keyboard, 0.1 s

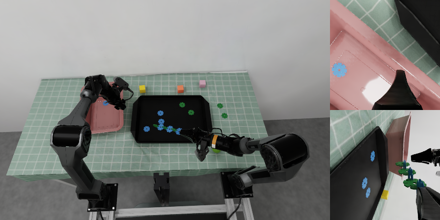R 72 780 326, -88 29 38, -28 -96 6, 1. L -232 799 488, 17 97 16, 74 -2 -67, 47. Camera 932, -1 87 49, 100 1 0

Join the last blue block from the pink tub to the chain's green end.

R> x1 L> a14 f5 w10 k1 q7
